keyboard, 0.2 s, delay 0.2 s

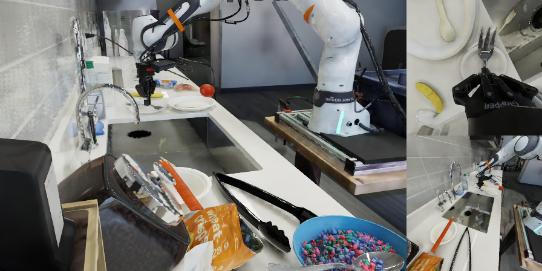R -238 344 1323, -1 100 -1, -39 -1 -92, 9. Camera 553, 0 35 94, 100 0 0

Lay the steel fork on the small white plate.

> z22
